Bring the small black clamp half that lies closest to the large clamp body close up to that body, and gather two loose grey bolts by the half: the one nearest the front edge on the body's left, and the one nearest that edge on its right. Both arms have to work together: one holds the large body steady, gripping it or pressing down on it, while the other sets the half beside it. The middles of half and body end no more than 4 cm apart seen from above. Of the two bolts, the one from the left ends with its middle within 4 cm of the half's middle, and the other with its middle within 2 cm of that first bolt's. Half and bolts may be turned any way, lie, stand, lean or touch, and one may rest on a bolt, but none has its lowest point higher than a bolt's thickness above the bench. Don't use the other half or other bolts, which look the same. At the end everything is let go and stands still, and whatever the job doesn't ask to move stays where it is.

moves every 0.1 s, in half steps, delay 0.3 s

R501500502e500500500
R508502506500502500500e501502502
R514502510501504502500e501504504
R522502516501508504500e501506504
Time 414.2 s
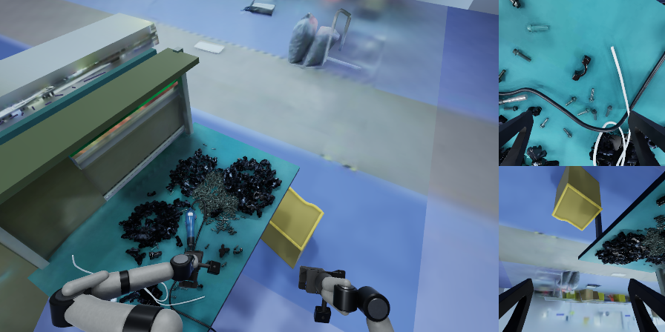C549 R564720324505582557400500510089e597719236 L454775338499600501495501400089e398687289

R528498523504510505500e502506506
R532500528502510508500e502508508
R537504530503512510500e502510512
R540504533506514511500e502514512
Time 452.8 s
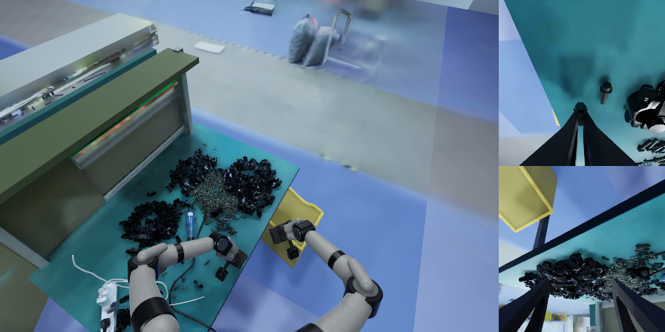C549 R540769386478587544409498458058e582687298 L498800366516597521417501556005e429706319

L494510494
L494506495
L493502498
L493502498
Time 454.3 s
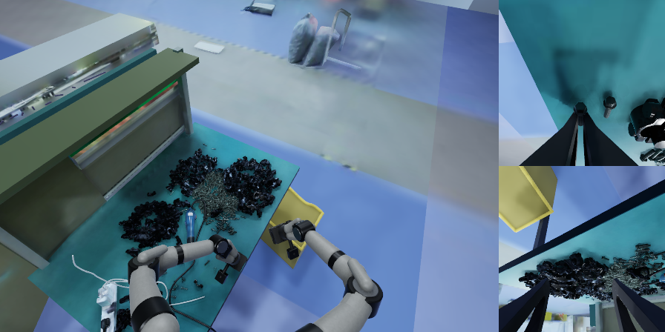C549 R540769386478587544409498458058e582687298 L498802364515597521417501556005e429707318

L494502502
L490504503
L492504502
L489504504
L487504504
L489504504
L492502502
L496502499
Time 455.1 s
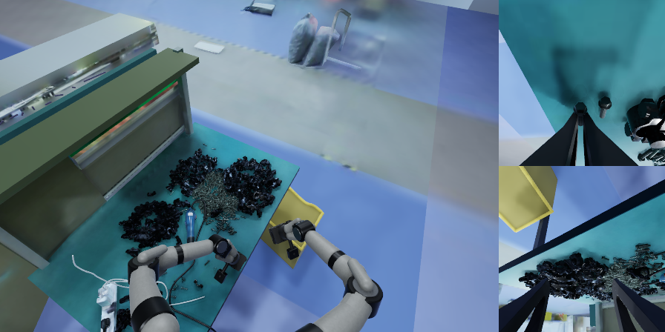C549 R540769386478587544409498458058e582687298 L497802365515597521417500556005e428707318

hold
hold
hold
hold
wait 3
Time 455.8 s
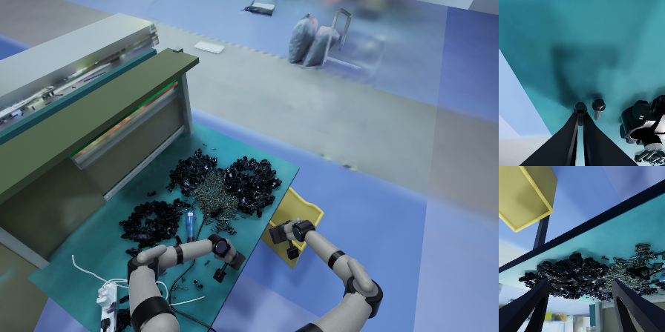C549 R540769386478587544409498458058e582687298 L496803366515597521417500556005e428707318

L501498502500500500514
L501498502500500500505
L501490502
L503484501
L501478502
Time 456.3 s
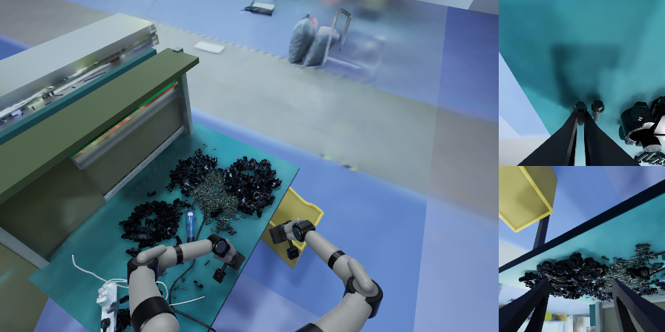C549 R540769386478587544409498458058e582687298 L495803366515597521417501556009e428707318

L503470501
L496450495
L491436490
L470426472
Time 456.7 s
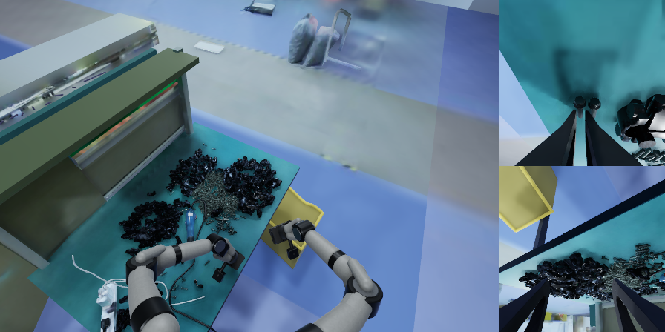C549 R540769386478587544409498458058e582687298 L495801366515597521417501555008e427705318

L451428451
L436438436
L433440440
L444448451
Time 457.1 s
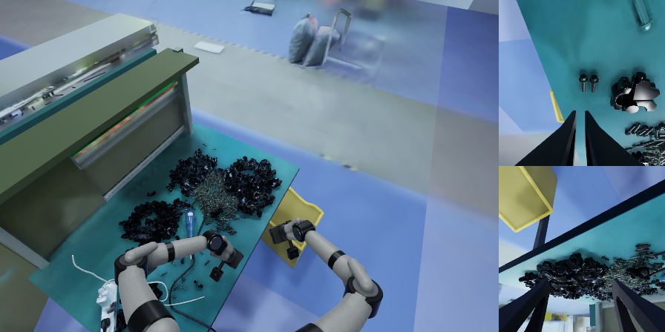C549 R540769386478587544409498458058e582687298 L492789361516597520417502556008e421697314

L454456460
L476474478
L494488494
L504496501
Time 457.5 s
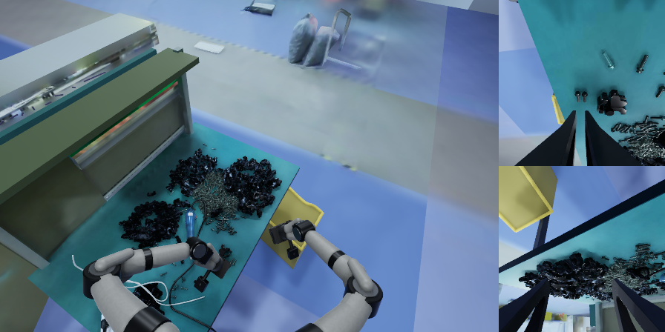C549 R540769386478587544409498458058e582687298 L480778348514597520418500557008e410685304

L506498500
L506498500
L506498500
L506498498
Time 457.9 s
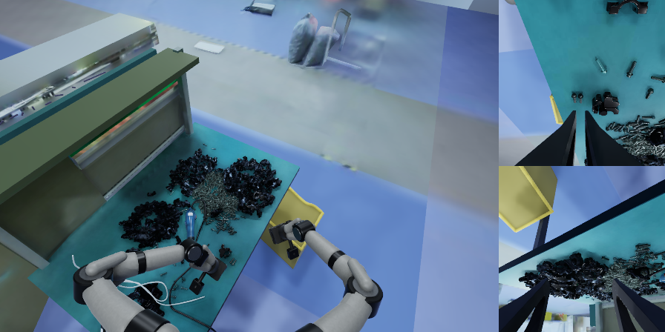C549 R540769386478587544409498458058e582687298 L478776346514597521417500556008e408683301

L506498498
L506498498
L504498501
L504498501
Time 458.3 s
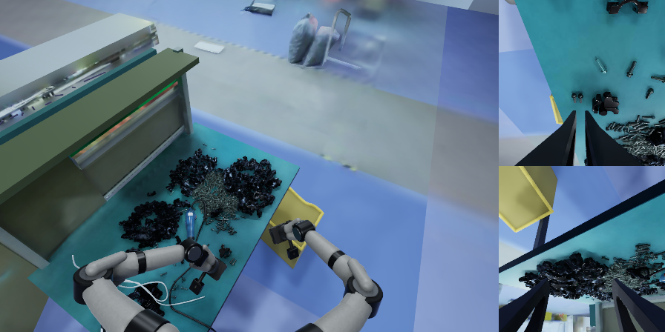C549 R540769386478587544409498458058e582687298 L478776346514597521417500556008e408683301

L504498499
L504498499
L504498499
L504498499
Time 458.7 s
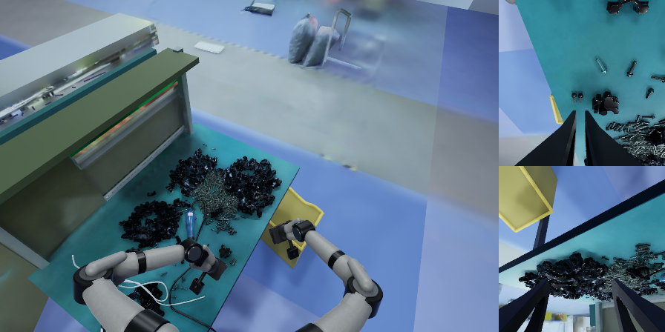C549 R540769386478587544409498458058e582687298 L478776346514597521417500556008e408683301

hold
hold
hold
hold
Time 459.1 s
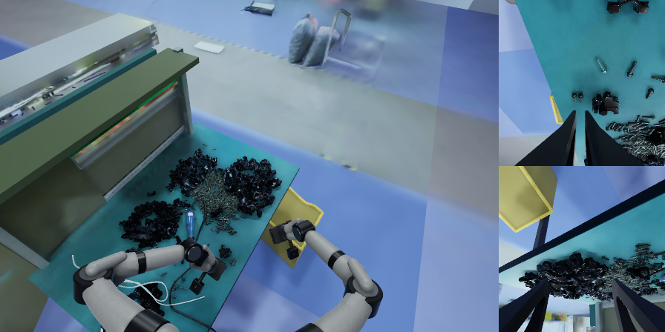C549 R540769386478587544409498458058e582687298 L478776346514597521417500556008e408683301

done
